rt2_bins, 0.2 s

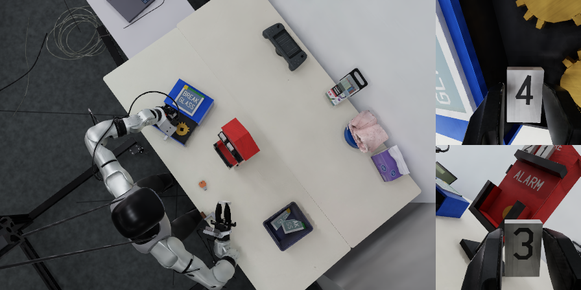R 233 -127 142, 56 77 30, 53 -61 59, 27. L 282 290 53, 48 -5 -87, -87 -8 -48, 26. Camera 229 -99 1504, 9 12 -99, 80 -60 0

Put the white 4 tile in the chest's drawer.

0 128 128 128 128 128 128 213 129 128 124 128 128 129 213
